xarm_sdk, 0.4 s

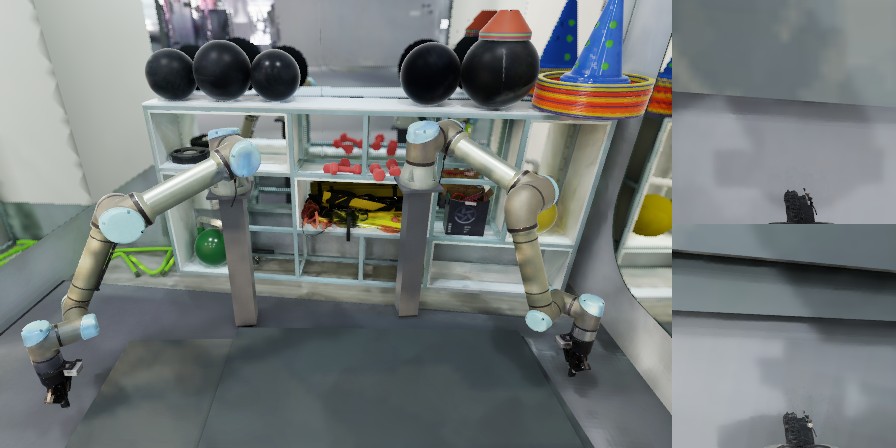R -476 -871 -821, -7 0 -100, 100 0 -7, 0. L -465 919 -812, -5 0 -100, -100 -1 5, 0. Camera -1486 89 349, 89 -8 -45, -9 -100 0
right.set_servo_cartesian([-476.2, -871.3, -821.4, -176.2, 0.1, 90.2])
right.set_gripper_position(0)
left.set_servo_cartesian([-465.3, 919.1, -812.0, 177.0, 0.2, -89.5])
left.set_gripper_position(0)

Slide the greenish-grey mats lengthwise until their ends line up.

right.set_servo_cartesian([-475.5, -830.5, -859.7, -179.8, 0.1, 90.2])
left.set_servo_cartesian([-482.0, 879.3, -849.3, 177.0, 0.0, -89.5])
